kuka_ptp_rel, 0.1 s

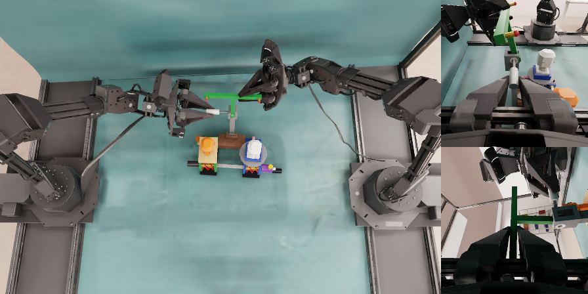R joints -51 18 22 -76 -84 152, 207 -46 248, -42 90 11, -27 0 -96, 9. L joints 42 8 39 62 -53 -39, 192 38 179, -7 -98 -17, -100 6 4, 12. Camera -159 -6 1039, 28 2 -96, 1 -100 -1

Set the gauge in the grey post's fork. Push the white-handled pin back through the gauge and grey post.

R: PTP_REL {A1 0.03, A2 -0.01, A3 0.08, A4 0.00, A5 0.00, A6 -0.07}
R: GRIP(0.0)
L: PTP_REL {A1 0.03, A2 0.03, A3 -0.12, A4 0.08, A5 0.00, A6 -0.09}
L: GRIP(0.0)
